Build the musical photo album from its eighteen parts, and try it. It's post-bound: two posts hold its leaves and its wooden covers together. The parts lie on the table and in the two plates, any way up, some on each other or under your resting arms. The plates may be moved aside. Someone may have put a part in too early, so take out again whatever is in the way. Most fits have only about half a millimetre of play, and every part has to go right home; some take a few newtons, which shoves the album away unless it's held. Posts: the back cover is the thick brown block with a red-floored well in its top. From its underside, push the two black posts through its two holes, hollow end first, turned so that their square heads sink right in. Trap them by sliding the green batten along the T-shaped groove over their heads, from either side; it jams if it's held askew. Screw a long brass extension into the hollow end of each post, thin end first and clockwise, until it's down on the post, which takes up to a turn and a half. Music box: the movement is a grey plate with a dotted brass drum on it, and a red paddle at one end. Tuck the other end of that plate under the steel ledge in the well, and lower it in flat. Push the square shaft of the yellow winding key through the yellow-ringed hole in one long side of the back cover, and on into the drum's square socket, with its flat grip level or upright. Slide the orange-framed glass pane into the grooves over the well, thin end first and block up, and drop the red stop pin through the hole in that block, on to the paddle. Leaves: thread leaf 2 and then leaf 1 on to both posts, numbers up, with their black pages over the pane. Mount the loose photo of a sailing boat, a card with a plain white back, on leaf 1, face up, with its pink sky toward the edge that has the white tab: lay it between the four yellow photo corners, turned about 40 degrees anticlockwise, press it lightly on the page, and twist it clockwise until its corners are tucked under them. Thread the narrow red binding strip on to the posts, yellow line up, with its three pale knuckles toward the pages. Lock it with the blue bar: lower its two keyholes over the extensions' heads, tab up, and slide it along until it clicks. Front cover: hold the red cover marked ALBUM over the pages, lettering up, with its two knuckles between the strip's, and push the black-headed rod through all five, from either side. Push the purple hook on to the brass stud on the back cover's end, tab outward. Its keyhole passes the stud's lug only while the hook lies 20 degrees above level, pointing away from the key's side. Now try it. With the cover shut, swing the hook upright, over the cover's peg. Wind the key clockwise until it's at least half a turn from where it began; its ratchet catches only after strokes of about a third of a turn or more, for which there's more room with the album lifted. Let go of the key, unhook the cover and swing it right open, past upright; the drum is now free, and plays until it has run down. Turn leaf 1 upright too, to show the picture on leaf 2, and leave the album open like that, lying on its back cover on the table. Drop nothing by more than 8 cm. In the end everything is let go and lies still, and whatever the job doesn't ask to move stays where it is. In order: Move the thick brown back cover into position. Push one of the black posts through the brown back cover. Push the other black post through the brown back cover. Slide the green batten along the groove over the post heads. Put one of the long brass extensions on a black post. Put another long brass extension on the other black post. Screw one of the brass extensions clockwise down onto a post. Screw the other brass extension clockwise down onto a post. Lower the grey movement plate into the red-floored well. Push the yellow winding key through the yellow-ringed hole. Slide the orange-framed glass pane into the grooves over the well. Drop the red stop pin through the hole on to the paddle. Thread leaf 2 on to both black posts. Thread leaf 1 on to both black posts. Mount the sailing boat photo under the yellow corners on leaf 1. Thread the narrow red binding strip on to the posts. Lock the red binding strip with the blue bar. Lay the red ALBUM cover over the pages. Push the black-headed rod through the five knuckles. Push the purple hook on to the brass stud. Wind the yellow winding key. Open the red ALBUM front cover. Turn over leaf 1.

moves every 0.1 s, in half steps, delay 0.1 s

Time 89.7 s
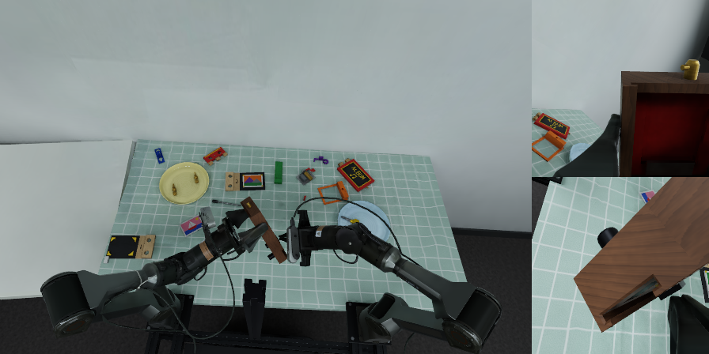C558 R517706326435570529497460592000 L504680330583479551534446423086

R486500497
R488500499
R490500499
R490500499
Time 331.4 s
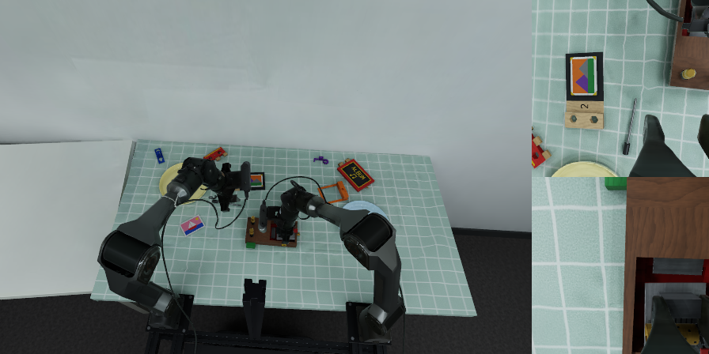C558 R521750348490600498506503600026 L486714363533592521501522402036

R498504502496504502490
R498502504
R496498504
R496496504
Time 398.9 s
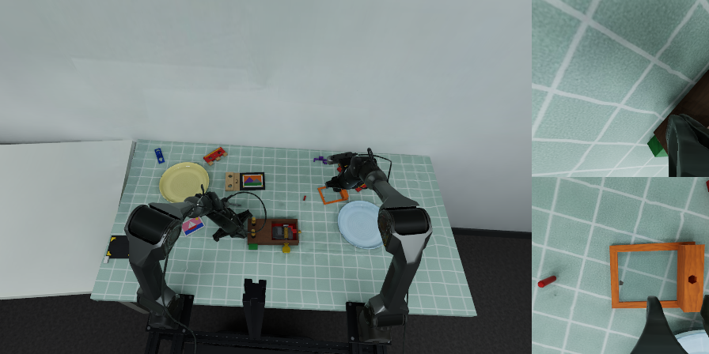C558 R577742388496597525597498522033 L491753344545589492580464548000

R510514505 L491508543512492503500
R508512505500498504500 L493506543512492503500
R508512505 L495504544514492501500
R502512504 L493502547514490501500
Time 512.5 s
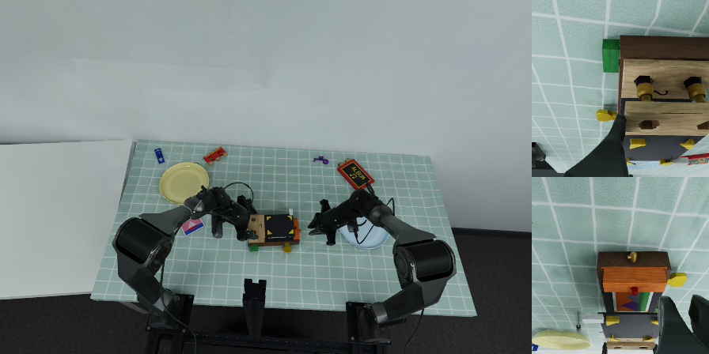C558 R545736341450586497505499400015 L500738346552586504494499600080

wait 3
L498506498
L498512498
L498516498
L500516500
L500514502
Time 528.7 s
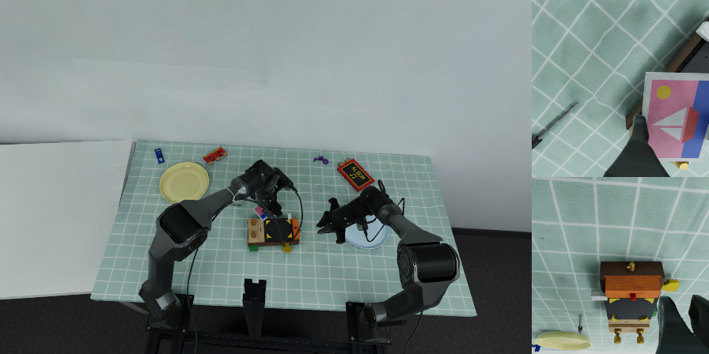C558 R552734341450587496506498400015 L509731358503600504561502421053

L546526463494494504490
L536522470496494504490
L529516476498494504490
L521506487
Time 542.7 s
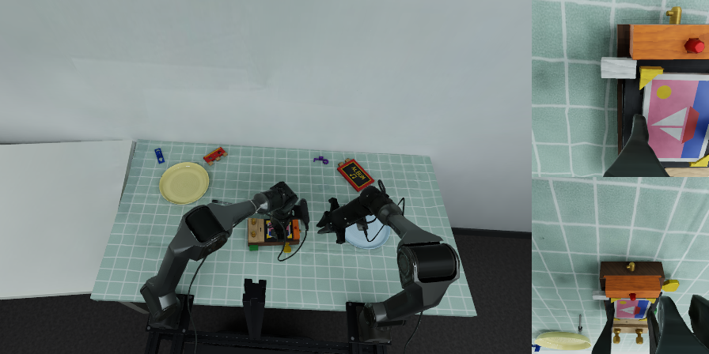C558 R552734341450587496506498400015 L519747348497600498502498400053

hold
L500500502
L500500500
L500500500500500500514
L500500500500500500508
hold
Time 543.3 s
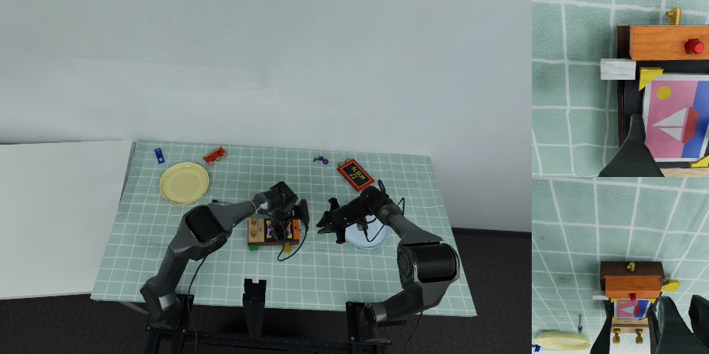C558 R552734341450587496506498400015 L519747348497600499500499400060

L496500498
L496500496498494502500
L496500496498494502500
L496500496498494502500
L496500496
L496500496
L494476498498494502500
L494454498498492502500
L495448512498478500500
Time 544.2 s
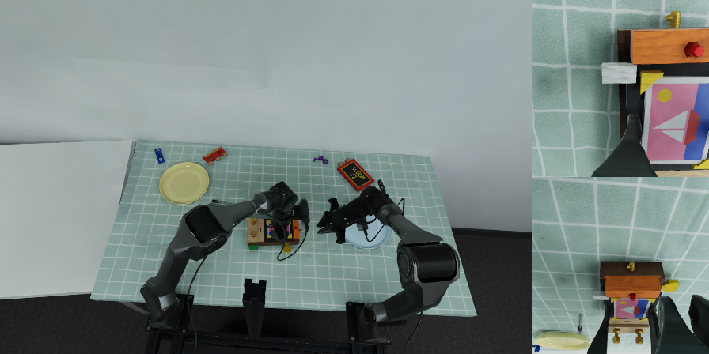C558 R552734341450587496506498400015 L519747348497600499499499400061

L496448524498464496500
L496462536498452492500
L496474538497448490500
L498480536495446490500
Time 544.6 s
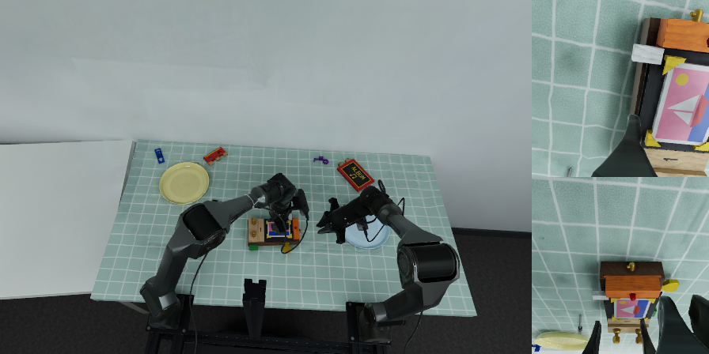C558 R552734341450587496506498400015 L518742353498600499516499401061

L500486534493446490500
L498490536493444490500
L496492534491444491500
L496492536491446491500
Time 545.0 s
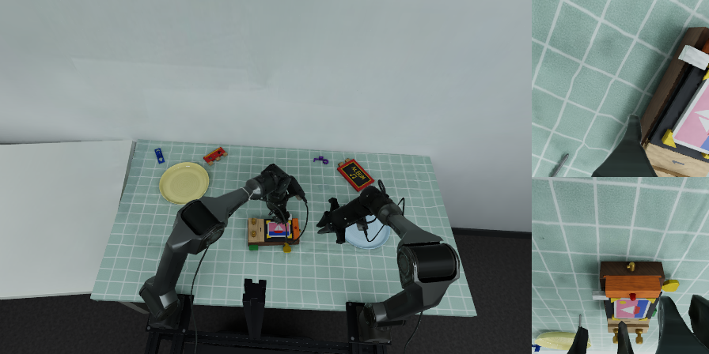C558 R552734341450587496506498400015 L516741360503600498543497410061

L496492536493446490500
L496492536493446490500
L494492536491446491500
L494490538491446489500
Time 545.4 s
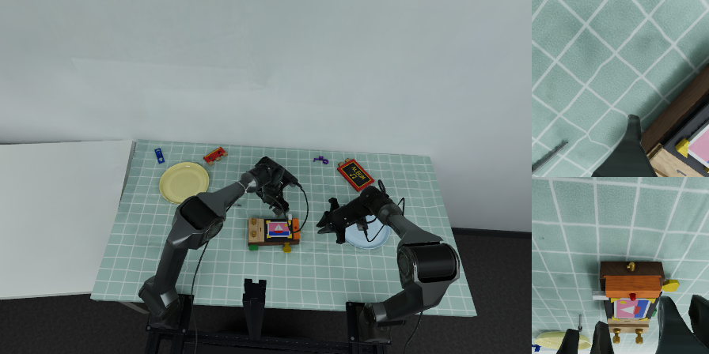C558 R552734341450587496506498400015 L514741366507600497566493425061

L492492539491446489500
L492492539491446489500
L493492541491446489500
L493490541493446488500
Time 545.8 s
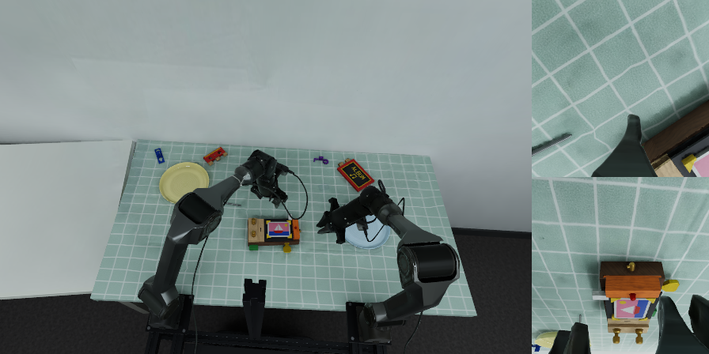C558 R552734341450587496506498400015 L511741372512599496584488447061

L491490543493446488500
L491490543493446488500
L491492545493446488500
L489492545493446486500
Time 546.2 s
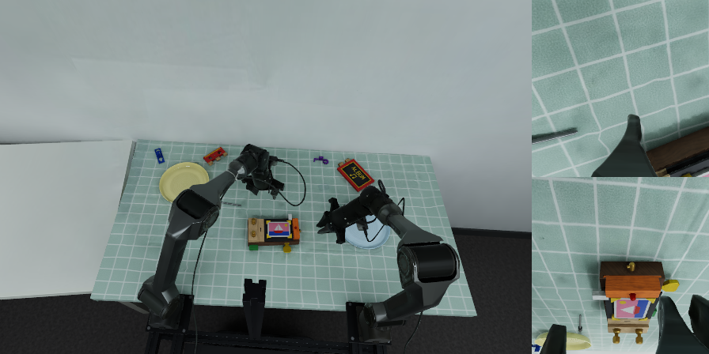C558 R552734341450587496506498400015 L508742379516599497595484473061

L489492545493446486500
L487490545491446487500
L485490543491446487500
L483492543491446487500
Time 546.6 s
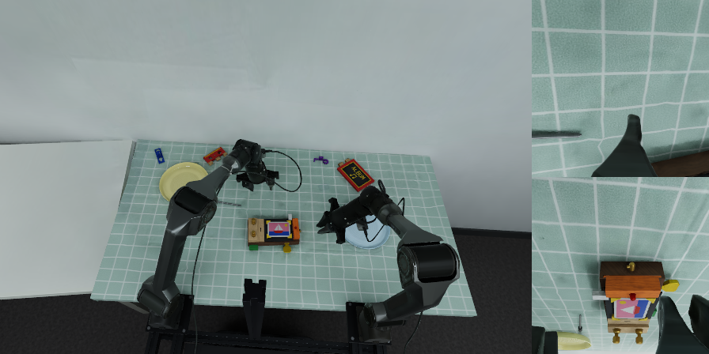C558 R552734341450587496506498400015 L504742386521598498598479501061

L483492541491446487500
L483492543491446487500
L481490543491446487500
L479490543491448487500
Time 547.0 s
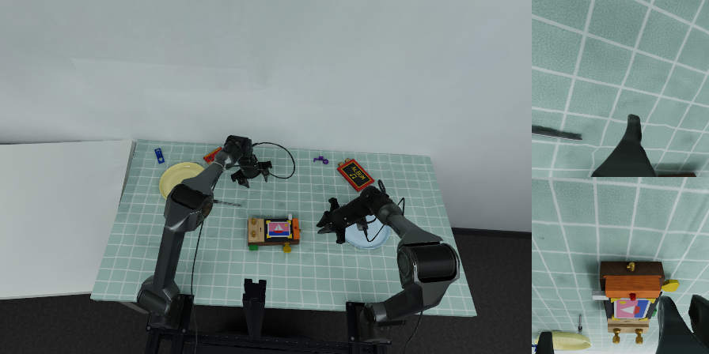C558 R552734341450587496506498400015 L499743393526597501591476533061

L479490543493448484500
L477492544491448485500
L477492544491446485500
L475492544491446485500
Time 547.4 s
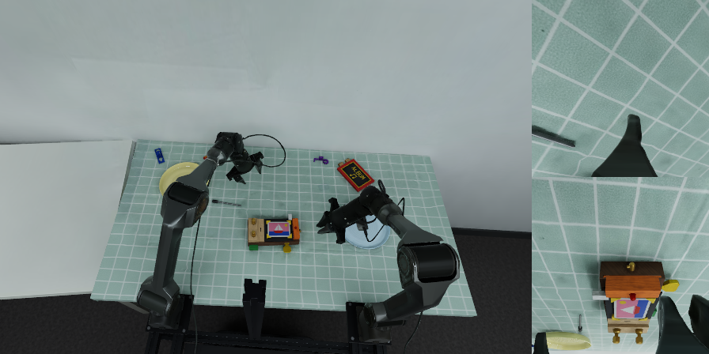C558 R552734341450587496506498400015 L495744398529596503580474555061

L475492544491448485500
L473492544491448485500
L471492542491448485500
L468492540491448485500
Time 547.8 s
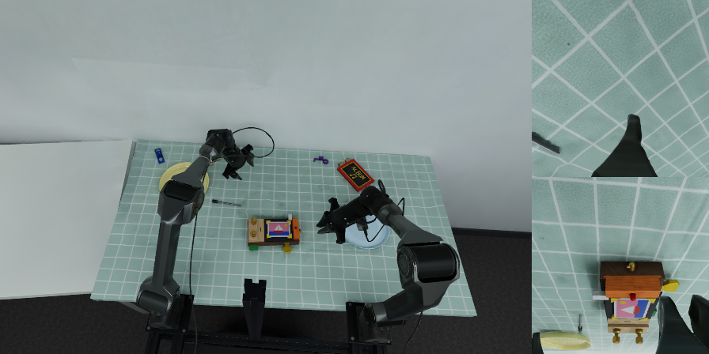C558 R552734341450587496506498400015 L489745404533594507560473576061

L468492540491448485500
L468490540491448483500
L466492540491448483500
L466492540489448483500
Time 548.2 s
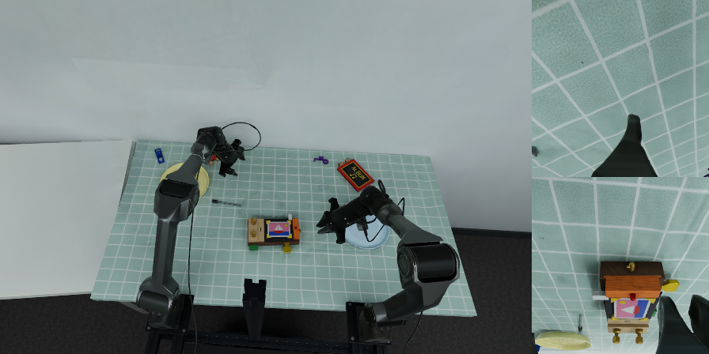C558 R552734341450587496506498400015 L482746410535593512535475590061

L464492538489448483500
L462492536489450481500
L462492534491450481500
L460492537491450481500
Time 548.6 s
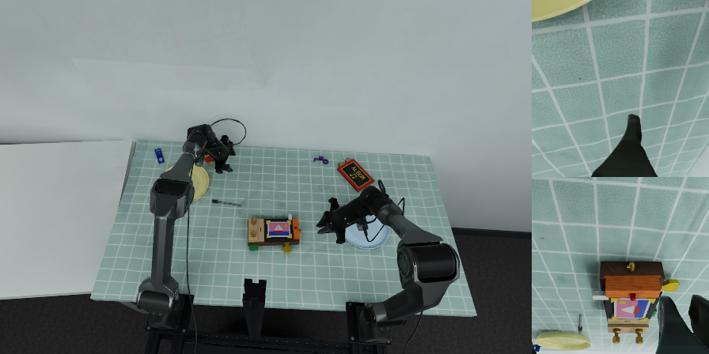C558 R552734341450587496506498400015 L475747415538591516508480598061

L460494537491448481500
L460494535489450481500
L458494535489450481500
L460492533491452481500
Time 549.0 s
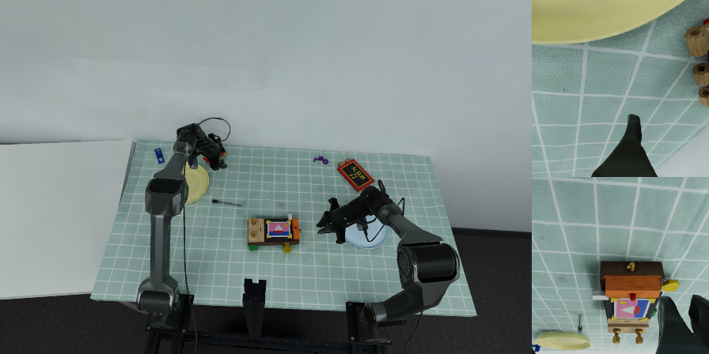C558 R552734341450587496506498400015 L467748420540589521480486597061

L464492526491458483500
L473490522493466484500
L481490519495472486500
L485490517497476488500
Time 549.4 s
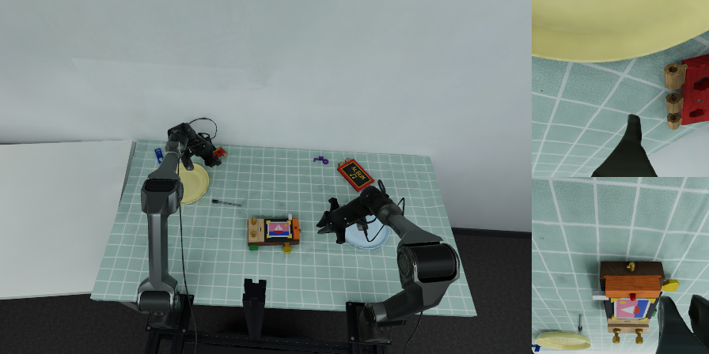C558 R552734341450587496506498400015 L461749423540588525459493591061

L489488517497478490500
L495488512500484492500
L495488512500486492500
L495488512500486492500
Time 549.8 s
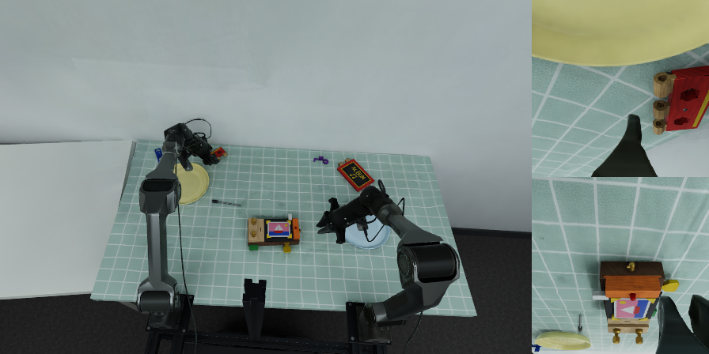C558 R552734341450587496506498400015 L458750425540588527451496587061

L495490510497486490500
L495490510498486492500
L499488510500490492500
L500486508500492494500
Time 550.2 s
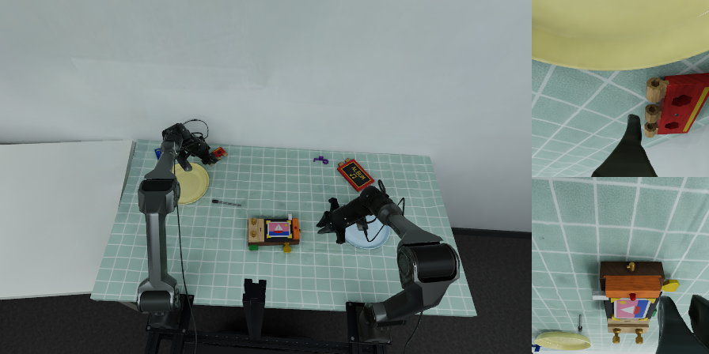C558 R552734341450587496506498400015 L456750425540587528446498584061

L502486508502494494500
L502486508502494494500
L504486508502494494500
L504486506500496494500
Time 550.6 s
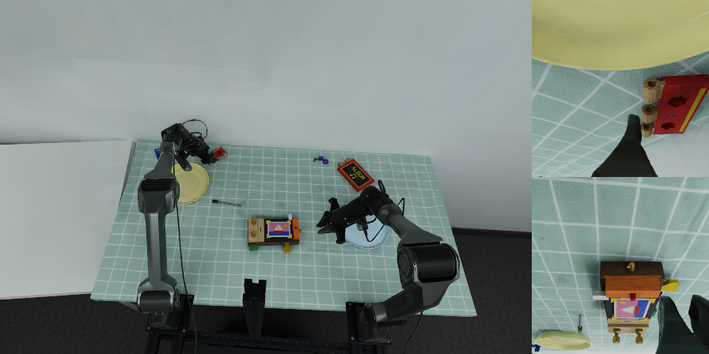C558 R552734341450587496506498400015 L456750426540587529445498583061

L506488504500496496500
L506488504500496496500
L506486504
L506488504
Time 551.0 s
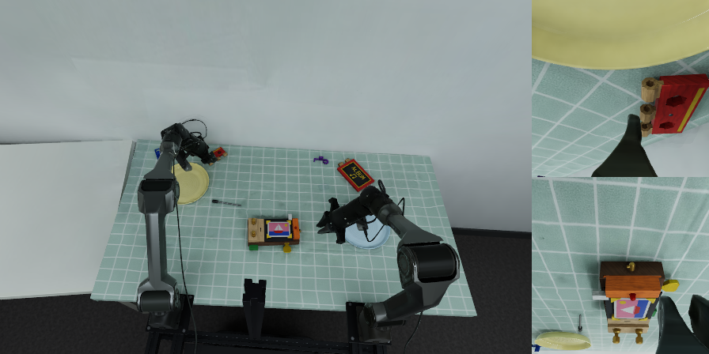C558 R552734341450587496506498400015 L455750426540587529444498583061

L506488504
L506488504
L506488504
L506486504
L506488502
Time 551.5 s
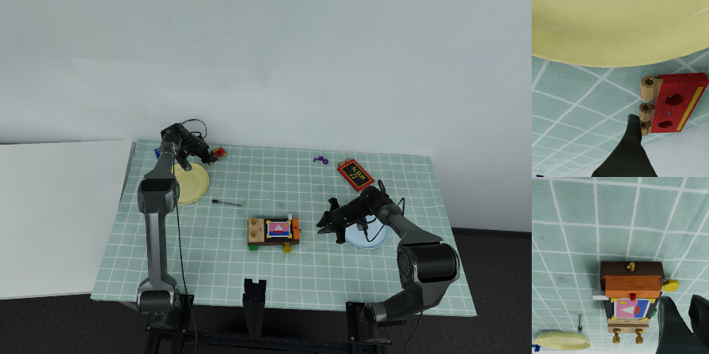C558 R552734341450587496506498400015 L455750427540587530443498582061

L506492500
L504496500
L504496500
L504496500
L504496498
L504496498
L504496498
L504496498
L504496498
L504496498
L502498498
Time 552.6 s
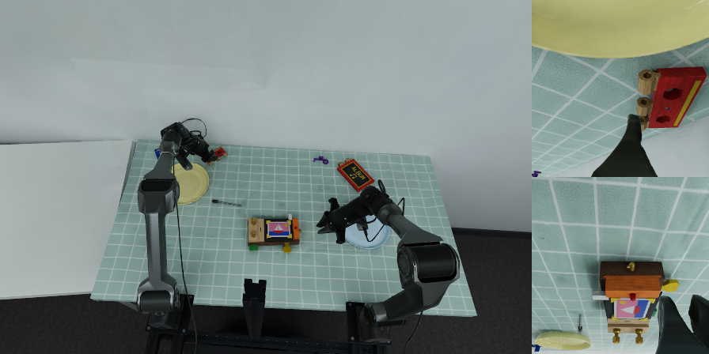C558 R552734341450587496506498400015 L456749427541586530442498582061

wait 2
L506510502
L510520503
L512522505
L512526505500498498500
L514526507
L515524509
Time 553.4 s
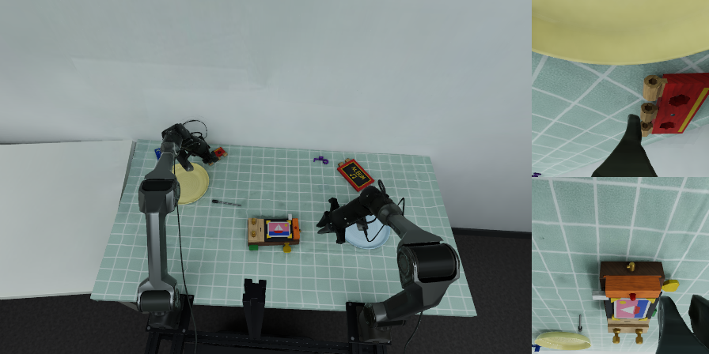C558 R552734341450587496506498400015 L457751427541586530442500582061

L512524507
L512524507
L510520507
L511514509
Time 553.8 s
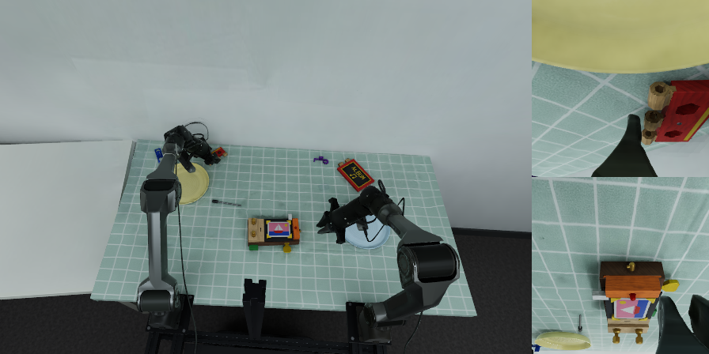C558 R552734341450587496506498400015 L458754427542586529442501581061

L509510511
L507508512
L507506510
L504506508
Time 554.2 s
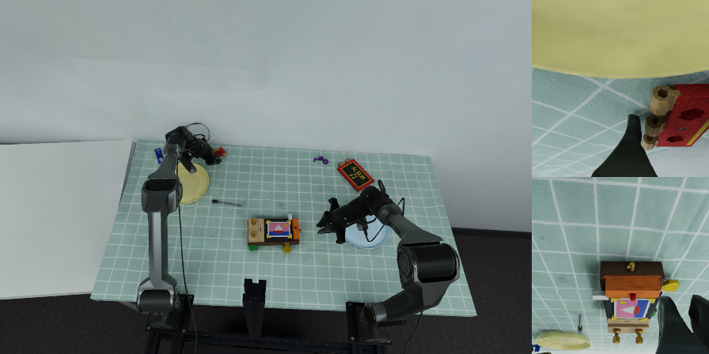C558 R552734341450587496506498400015 L458755428542586529442500581061

L504504506
L504504506
L504504506
L506504506
L504504506
L504504506
L504504504
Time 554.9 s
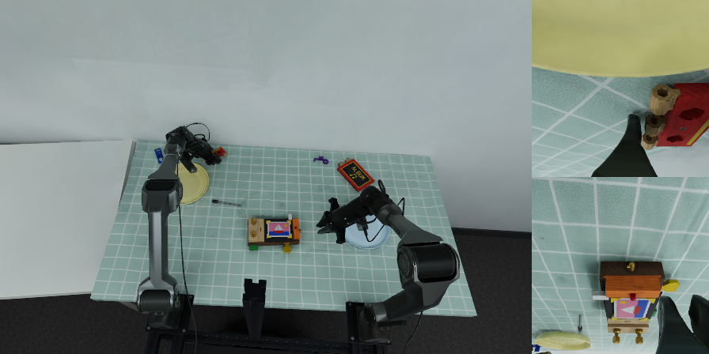C558 R552734341450587496506498400015 L459755428542586530442500581061

L504504504
L504504504
L502504504
L502504504
L502504504
L502502504
L502502504
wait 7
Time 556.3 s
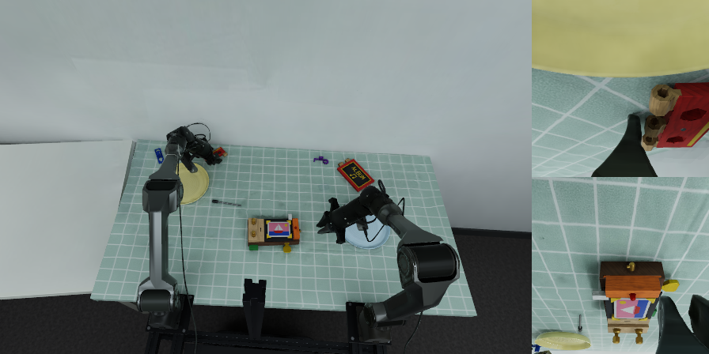C558 R552734341450587496506498400015 L459755429542586530442499581061

L500500500500500500475
L500500498500500500475
L500502498498500500488
L500502498498500500489
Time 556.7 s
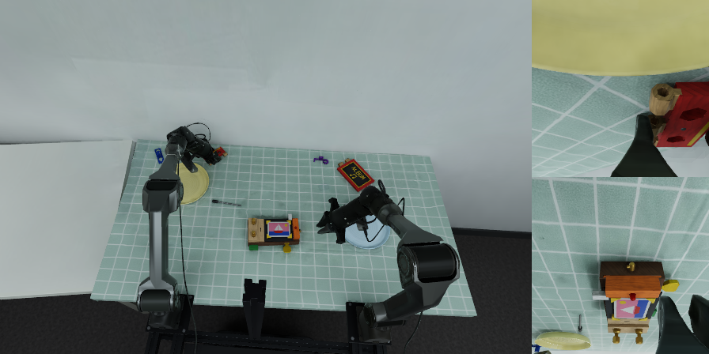C558 R552734341450587496506498400015 L459755429541586531442499581048

L500500498498500500489
L500502496498502502489
L500502496
L500500496
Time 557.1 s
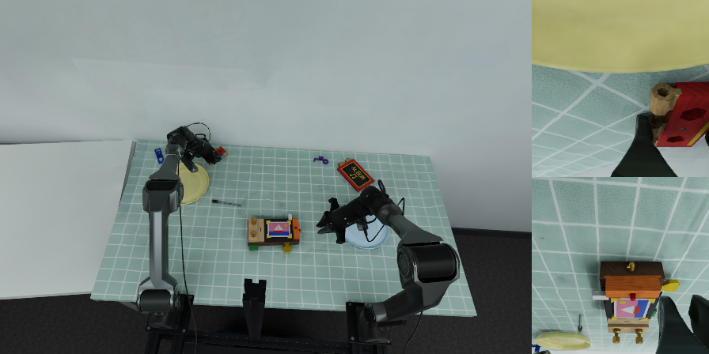C558 R552734341450587496506498400015 L459755430541586531441499581048

L500502494
L498502494
L498502494
L498502494
L498502494
L498502494
L498502494
L498500494
L498500494
L498500496
L498500496
L496478494
L496454492
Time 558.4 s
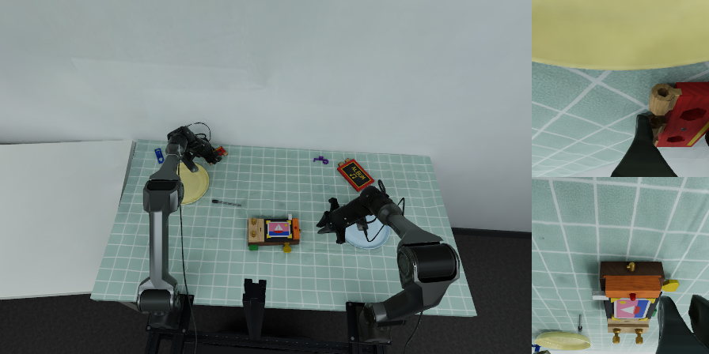C558 R552734341450587496506498400015 L459755430541586531441499581048

L505442488504516508490
L515434483509528513490
L525444480515538519490
L531458478515544523490
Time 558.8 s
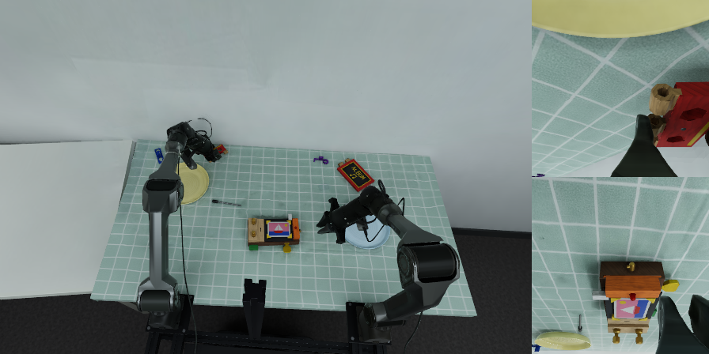C558 R552734341450587496506498400015 L461749428541586529447496585048

L533470476516546525490
L530480472514548525490
L526484468514548525490
L524484468513548523490
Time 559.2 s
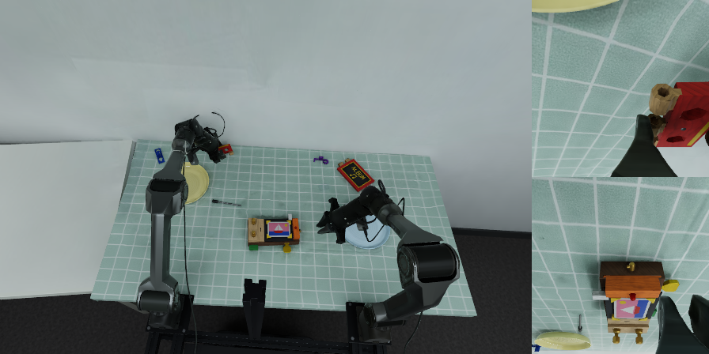C558 R552734341450587496506498400015 L467745425537589527473482595048

L522484471513548523490
L524482470513548523490
L524482470513548523490
L522482471513548523490
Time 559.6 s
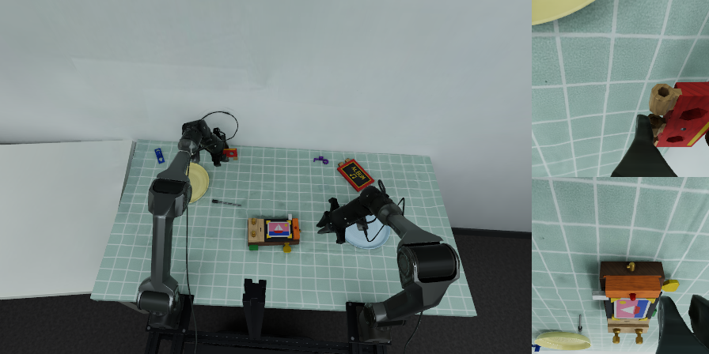C558 R552734341450587496506498400015 L472743421535591525497475597048

L520482471513548523490
L520482469513548523490
L520484469513548523490
L520484471515548523490
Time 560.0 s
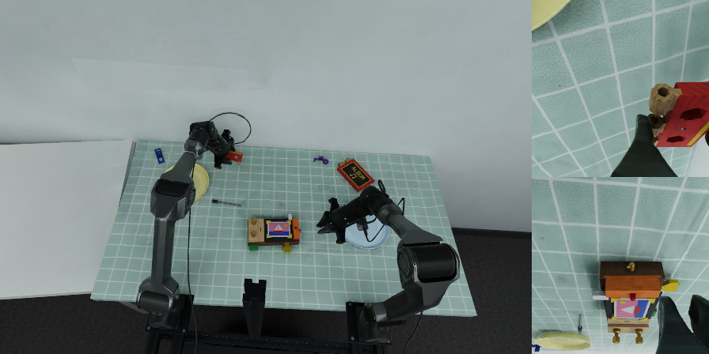C558 R552734341450587496506498400015 L476741417531592522525470592048

L518482473515548523490
L516482475515548523490
L514482475515550523490
L514482475515550521490
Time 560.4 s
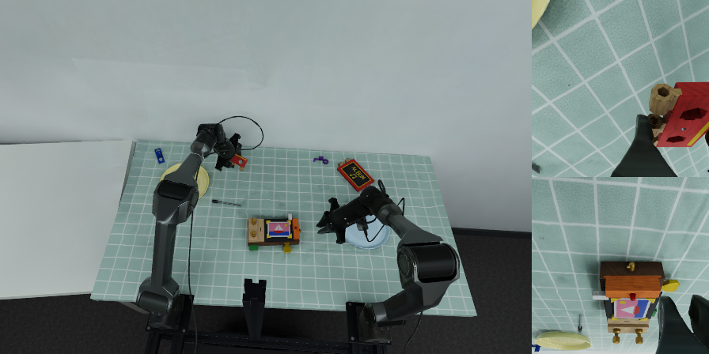C558 R552734341450587496506498400015 L480740412527594521550468580048

L516482475515550521490
L516482475515548521490
L514482475515548521490
L514482475515548521490
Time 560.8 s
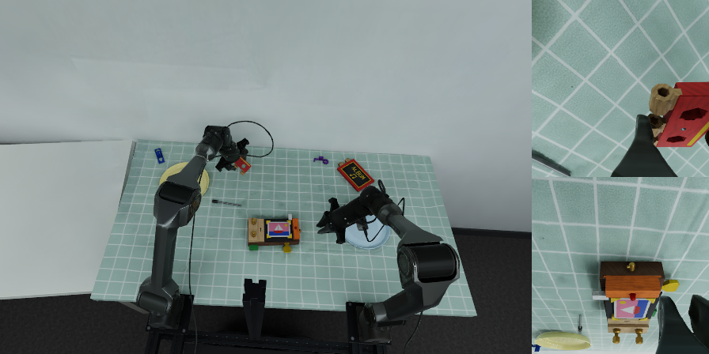C558 R552734341450587496506498400015 L484738408522595520575470559048

L512484475513548521490
L512484473513550521490
L512484473513550521490
L510484473513550521490
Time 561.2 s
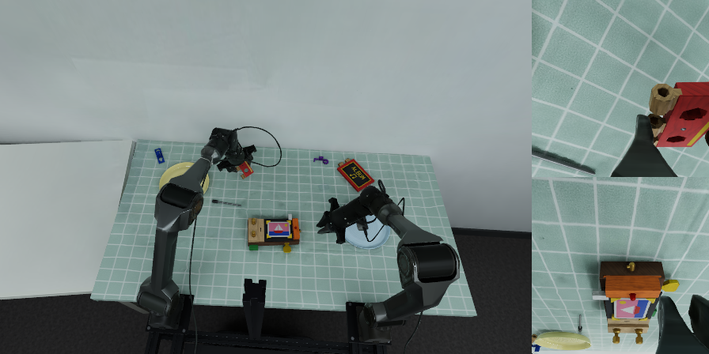C558 R552734341450587496506498400015 L487737404519596520589475539048

L510484473513550521490
L510484475513550521490
L510484475513550521490
L510486475513550521490
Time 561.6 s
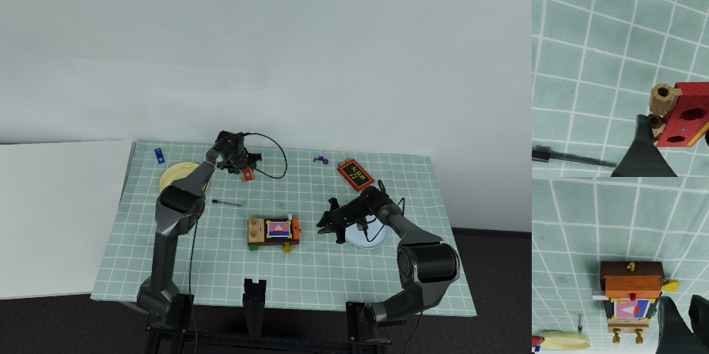C558 R552734341450587496506498400015 L490735399515597520598483512048

L508486473513550521490
L508486473513548519490
L506486474513548519490
L506486476513550519490
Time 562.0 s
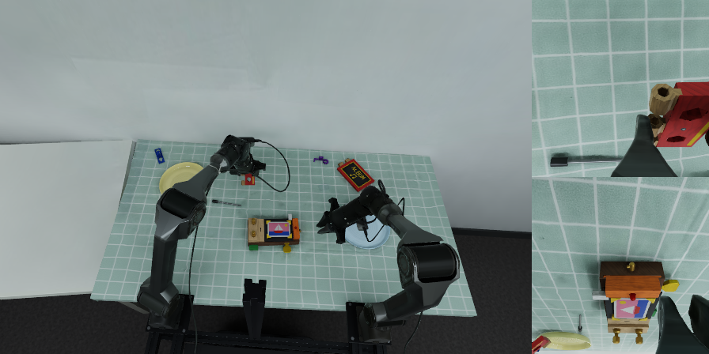C558 R552734341450587496506498400015 L492734395511597522599492485048

L506486476511550521490
L506486474511550521490
L503488482509534515490
L501490484509532513490
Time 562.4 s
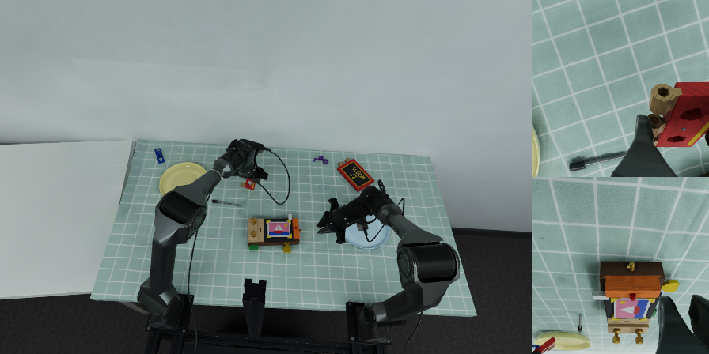C558 R552734341450587496506498400015 L494733391507597523592503460048

L499490486509530511490
L501490486509532513490
L501488486507532514490
L501488484507532514490
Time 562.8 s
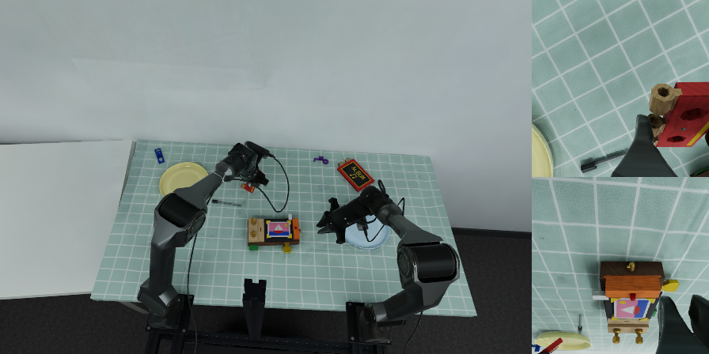C558 R552734341450587496506498400015 L495733388505597525584509447048

L499490482507532514490
L497492486507524510490
L498492492504516506490
L496492498504508504490
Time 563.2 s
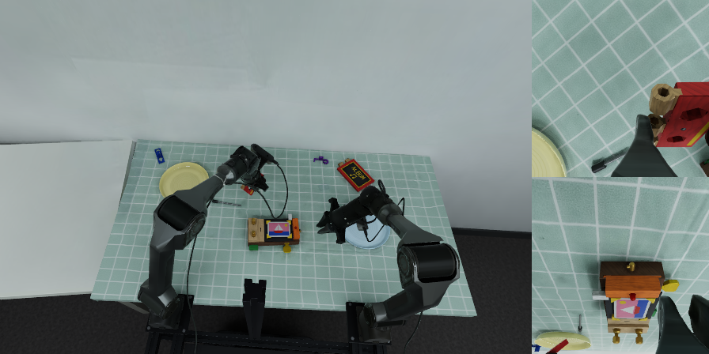C558 R552734341450587496506498400015 L496732386504597526575514435048

L496492500504504502490
L494492500
L494492500
L494492500
L494492500
L496494500
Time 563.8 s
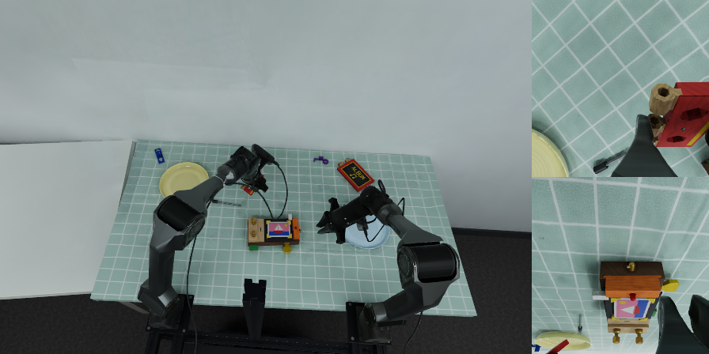C558 R552734341450587496506498400015 L496732386504596526574515434048

L496494502
L498498502
hold
L501496492502516508490
L505496482505532514490
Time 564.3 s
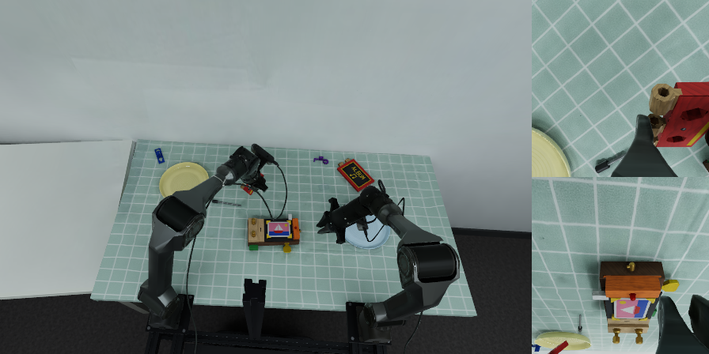C558 R552734341450587496506498400015 L496731386504596527573516434048

L506496474507544518490
L506496472507548520490
L506494474507548520490
L506494474507548520490
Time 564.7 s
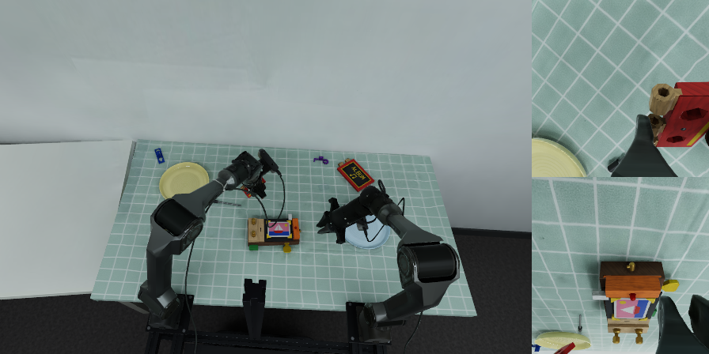C558 R552734341450587496506498400015 L497731382502596529555524420048

L506496474507548520490
L506498474507548522490
L504498474507548522490
L504496474507548522490
